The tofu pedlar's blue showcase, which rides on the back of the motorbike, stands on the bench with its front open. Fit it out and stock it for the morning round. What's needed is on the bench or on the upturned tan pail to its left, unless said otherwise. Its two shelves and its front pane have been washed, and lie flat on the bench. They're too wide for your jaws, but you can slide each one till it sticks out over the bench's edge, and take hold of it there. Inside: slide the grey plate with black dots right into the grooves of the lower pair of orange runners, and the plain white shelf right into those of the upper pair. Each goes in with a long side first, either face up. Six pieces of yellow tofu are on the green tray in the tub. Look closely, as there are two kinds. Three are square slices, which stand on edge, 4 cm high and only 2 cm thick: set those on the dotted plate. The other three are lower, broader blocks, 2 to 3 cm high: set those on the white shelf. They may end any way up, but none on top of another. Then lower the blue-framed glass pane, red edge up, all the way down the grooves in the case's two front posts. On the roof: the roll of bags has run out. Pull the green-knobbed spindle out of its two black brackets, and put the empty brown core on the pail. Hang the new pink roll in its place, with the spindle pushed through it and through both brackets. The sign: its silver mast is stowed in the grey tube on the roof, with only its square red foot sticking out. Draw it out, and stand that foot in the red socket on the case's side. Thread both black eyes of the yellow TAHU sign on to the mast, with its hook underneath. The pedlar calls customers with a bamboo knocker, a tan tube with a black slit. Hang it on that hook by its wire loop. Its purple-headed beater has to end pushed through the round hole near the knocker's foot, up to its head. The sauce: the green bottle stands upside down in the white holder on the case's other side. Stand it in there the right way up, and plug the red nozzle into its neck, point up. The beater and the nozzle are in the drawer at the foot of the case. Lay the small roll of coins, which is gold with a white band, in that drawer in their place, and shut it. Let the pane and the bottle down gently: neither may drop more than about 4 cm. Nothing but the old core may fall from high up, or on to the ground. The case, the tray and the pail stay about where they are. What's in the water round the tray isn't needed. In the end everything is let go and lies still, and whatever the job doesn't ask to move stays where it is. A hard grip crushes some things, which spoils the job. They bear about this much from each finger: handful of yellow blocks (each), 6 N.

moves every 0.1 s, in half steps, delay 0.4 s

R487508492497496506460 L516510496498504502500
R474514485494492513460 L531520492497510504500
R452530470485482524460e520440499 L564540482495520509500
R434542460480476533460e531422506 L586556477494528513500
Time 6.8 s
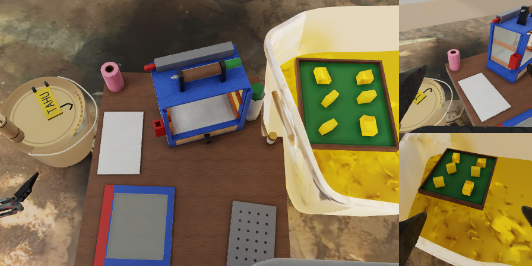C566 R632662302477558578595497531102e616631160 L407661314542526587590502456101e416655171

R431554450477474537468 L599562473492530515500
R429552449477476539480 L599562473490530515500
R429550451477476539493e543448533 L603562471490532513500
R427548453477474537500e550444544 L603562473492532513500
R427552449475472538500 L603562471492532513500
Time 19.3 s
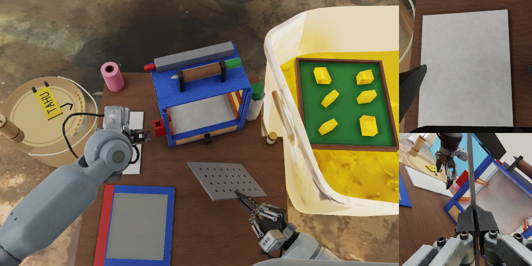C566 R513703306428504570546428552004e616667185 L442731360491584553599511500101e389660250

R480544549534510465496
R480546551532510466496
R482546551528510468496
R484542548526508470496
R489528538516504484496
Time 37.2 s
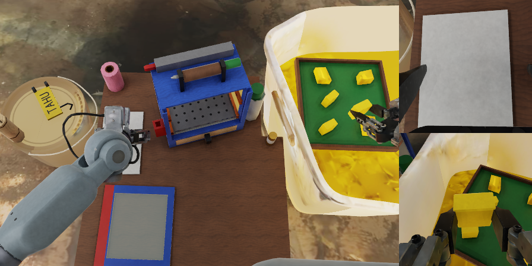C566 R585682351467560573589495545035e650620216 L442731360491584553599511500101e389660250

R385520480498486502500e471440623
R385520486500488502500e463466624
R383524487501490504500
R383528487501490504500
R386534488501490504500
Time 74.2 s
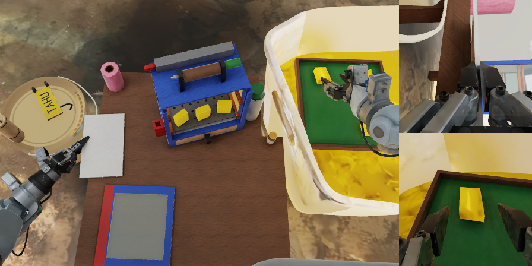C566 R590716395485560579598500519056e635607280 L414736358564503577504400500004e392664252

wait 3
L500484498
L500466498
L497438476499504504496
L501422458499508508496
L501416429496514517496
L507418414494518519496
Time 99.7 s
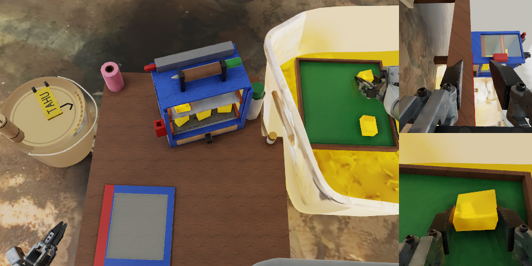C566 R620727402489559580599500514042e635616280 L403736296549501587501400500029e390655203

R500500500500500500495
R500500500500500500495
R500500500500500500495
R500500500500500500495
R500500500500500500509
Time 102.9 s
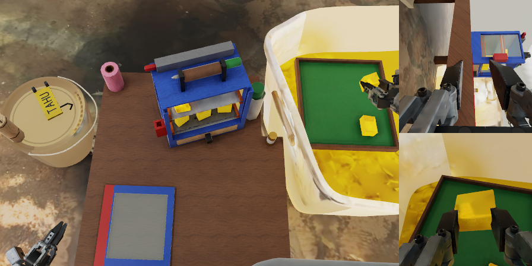C566 R599689374480559578597500525031e650601244 L403736296549501587501400500029e390655203

R381486455500490502500
R383488454500490502500
R386494456500492502500
R384498456500492500500
R382508461500492500500
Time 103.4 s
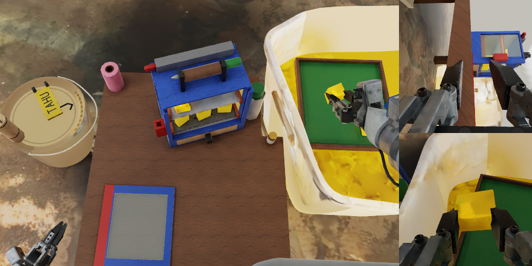C566 R573685363476559577595500530031e649600248 L403736296549501587501400500029e390655203

R383514465500492502500
R385524466498494502500
R385530470
R384532475498494500500e421544607
R384532478498494500500e415552595
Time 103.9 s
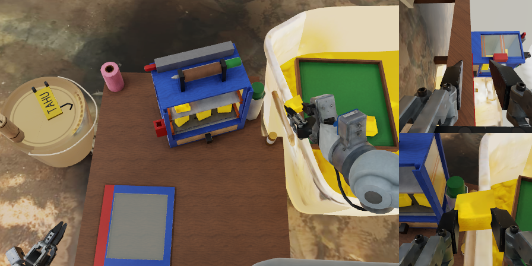C566 R546684354472558577594500535031e641598267 L403736296549501587501400500029e390655203

R386524492
R383518501
R396510523
R410510538
R439512562502504502500
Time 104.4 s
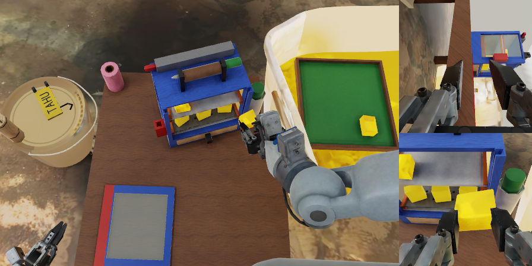C566 R519691348470558575593500538031e622605293 L403736296549501587501400500029e390655203

R459518574502506502500
R475520576500508500500
R478520567
R484516546
R491516527
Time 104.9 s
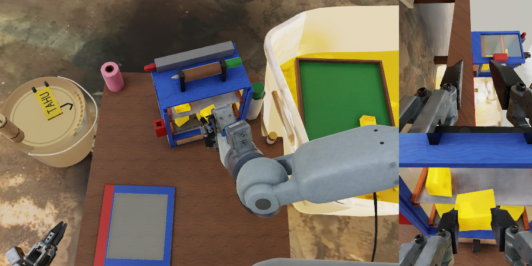C566 R498695356469558576593500537031e602612307 L403736296549501587501400500029e390655203

R495510509e487496506
R496504502e489492505
hold
hold
hold
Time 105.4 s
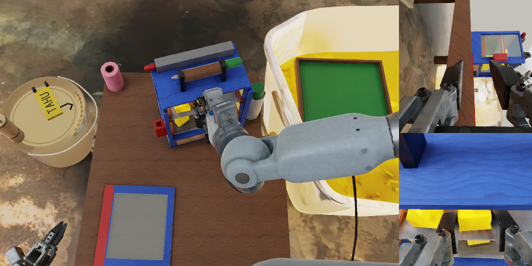C566 R494699368472558576594500535031e597614309 L403736296549501587501400500029e390655203

hold
hold
hold
hold
R500500500500500500514
R500500500500500500511
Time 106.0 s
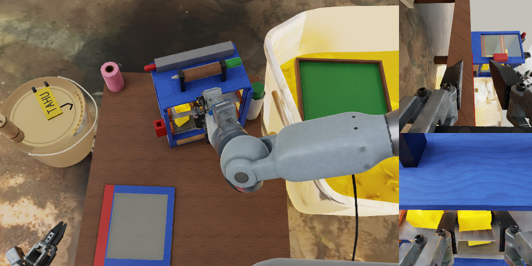C566 R494699368472558576594500535031e596613310 L403736296549501587501400500029e390655203

R500500500500500500508
hold
hold
hold
hold
R506494483
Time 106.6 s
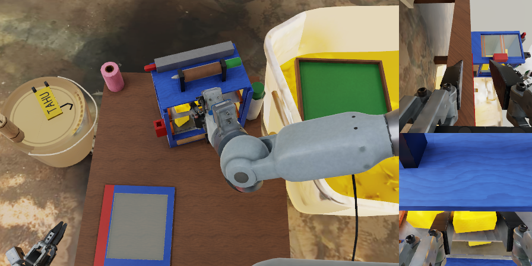C566 R494699368472558576594500535042e596613310 L403736296549501587501400500029e390655203

R510486468
R519474443
R523466425500496500500
R531462413500492500500
R541462414500492500500
R569474441500496500515
R588486463500498500515
R605492489498502498511
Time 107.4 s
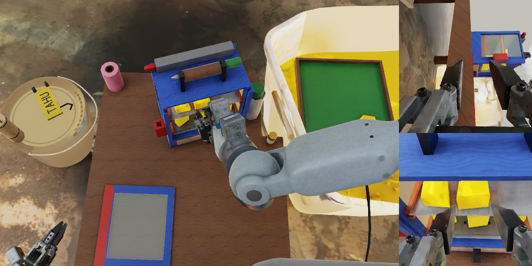C566 R498694357471558576593500536042e601610307 L403736296549501587501400500029e390655203

R609490500
R611482516498504500500
R612480522498506498500e595484391
R611478520498508498500e584492386
R611478516498510500500
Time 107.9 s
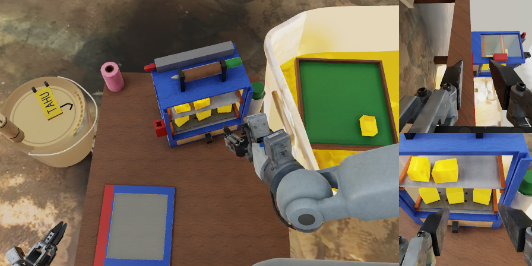C566 R517689347469558575592501538056e621603294 L403736296549501587501400500029e390655203

R607484504496508501500
R606490495496508499500
R607498482496510499500
R605504472496512501500
R604510463496512501500
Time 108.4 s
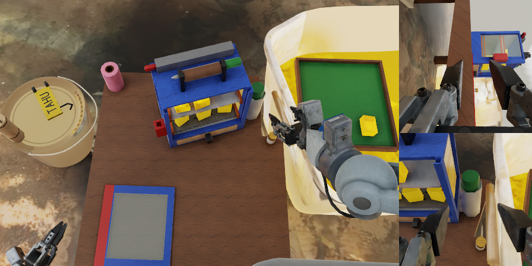C566 R545685351473561575594501534056e642600266 L403736296549501587501400500029e390655203

R603514457496512501500
R601514455494512501500
R603512457494512501500
R601512467496512499500
R601516473496514499500
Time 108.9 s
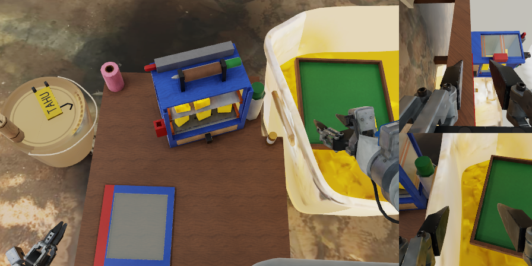C566 R571686345479564574597501526056e651607233 L403736296549501587501400500029e390655203

R591528488494514499500
R585538501494514499500e498488488
R572552523494514499500e515470536
R561564535492514499500
R553574550490514497500
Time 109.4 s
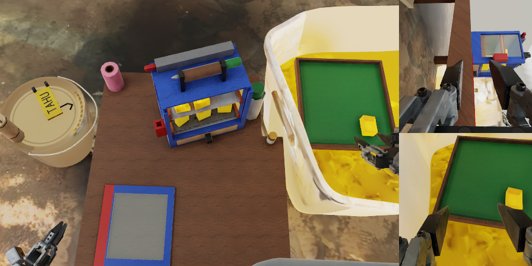C566 R595690336487568572599502517056e648620204 L403736296549501587501400500029e390655203

R548578558489516495500
R539568553491512495500
R533560540494510497500
R525544525496508497500
R518530516496504497500
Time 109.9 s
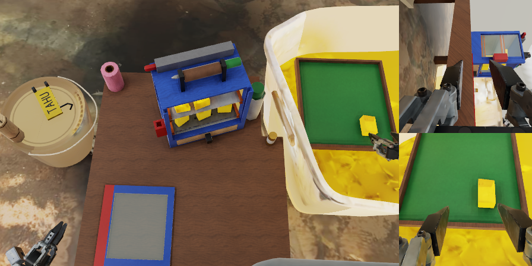C566 R610704345495572569600503504056e651614216 L403736296549501587501400500029e390655203

R509514505
R506506501
hold
hold
hold
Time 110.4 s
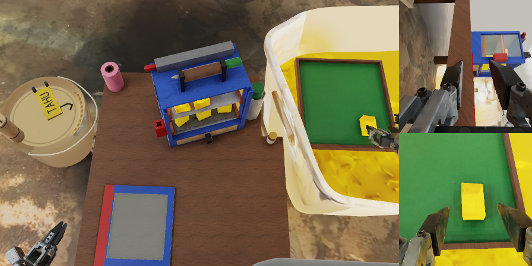C566 R615714353501575567600501498056e652608237 L403736296549501587501400500029e390655203

hold
R499512504
R497522510
R500536514500502500500
R500544518
R502546516498500500495
R504542516498500498495
R507530511500502498495
